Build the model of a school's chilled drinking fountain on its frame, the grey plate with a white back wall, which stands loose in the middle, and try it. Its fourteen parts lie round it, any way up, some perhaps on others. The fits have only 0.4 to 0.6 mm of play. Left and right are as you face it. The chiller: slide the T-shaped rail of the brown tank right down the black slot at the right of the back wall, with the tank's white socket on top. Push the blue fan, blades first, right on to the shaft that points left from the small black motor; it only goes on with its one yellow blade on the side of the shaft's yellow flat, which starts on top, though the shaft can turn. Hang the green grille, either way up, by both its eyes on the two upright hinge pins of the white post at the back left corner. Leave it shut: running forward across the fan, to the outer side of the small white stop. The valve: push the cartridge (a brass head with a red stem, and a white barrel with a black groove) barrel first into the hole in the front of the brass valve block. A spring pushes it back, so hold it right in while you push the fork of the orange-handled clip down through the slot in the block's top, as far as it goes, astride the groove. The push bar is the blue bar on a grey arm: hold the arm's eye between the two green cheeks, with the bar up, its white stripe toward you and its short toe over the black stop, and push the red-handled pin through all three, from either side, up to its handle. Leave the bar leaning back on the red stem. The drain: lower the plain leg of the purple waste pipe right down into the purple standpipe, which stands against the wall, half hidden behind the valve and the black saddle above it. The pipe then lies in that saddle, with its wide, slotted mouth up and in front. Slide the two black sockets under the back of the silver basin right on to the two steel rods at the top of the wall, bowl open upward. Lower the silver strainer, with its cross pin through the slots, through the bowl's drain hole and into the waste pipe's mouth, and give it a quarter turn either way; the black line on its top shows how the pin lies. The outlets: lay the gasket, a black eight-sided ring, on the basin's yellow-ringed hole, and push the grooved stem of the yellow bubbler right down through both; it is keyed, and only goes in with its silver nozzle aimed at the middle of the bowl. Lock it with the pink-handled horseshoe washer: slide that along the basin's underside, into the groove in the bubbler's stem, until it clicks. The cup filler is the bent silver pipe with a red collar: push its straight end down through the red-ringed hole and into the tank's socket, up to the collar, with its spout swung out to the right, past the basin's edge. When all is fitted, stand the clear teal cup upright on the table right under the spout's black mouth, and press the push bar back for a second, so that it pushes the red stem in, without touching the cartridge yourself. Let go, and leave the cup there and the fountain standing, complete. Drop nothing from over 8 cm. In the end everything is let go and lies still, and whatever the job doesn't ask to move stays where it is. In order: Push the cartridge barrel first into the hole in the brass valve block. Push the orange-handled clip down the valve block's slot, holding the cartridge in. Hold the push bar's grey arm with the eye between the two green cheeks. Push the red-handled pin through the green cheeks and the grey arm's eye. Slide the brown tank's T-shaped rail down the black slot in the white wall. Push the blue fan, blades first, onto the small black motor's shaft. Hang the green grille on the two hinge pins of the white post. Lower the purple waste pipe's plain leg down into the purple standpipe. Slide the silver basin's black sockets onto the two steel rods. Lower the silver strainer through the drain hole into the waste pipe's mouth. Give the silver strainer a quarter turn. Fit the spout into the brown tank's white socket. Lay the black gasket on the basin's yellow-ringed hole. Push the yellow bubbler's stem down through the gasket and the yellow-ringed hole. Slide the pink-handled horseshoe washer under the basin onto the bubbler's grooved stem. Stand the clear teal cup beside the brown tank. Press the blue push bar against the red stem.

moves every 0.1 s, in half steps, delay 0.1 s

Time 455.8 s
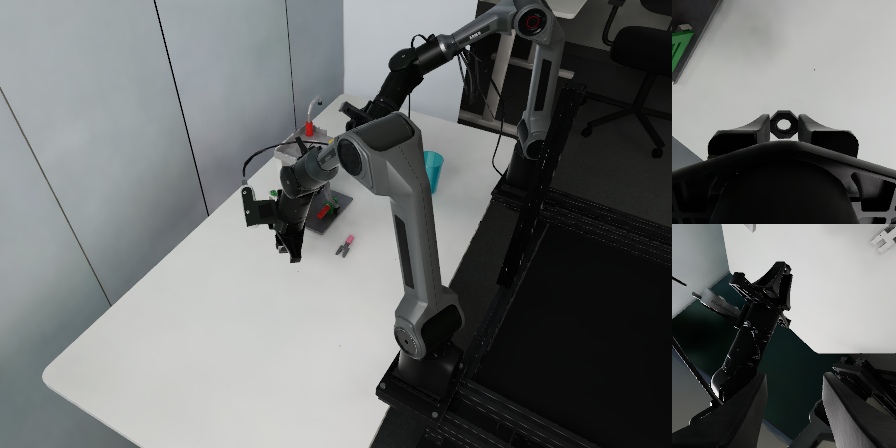C543 R505651460452551428578562492044 L468691440476594525519530406025

L522444529528532532490
L527442530530534531490
L533440532533534532490
L538436533534534531490
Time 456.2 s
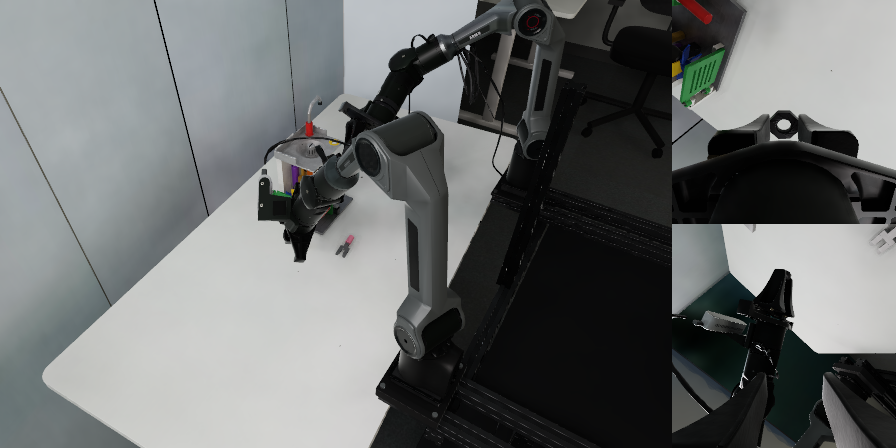C543 R505651460452551428578562492044 L472686443468585542500545410025

L542432533534536531490
L548428535537536532490
L555424535539538531490
L563418533540538530490
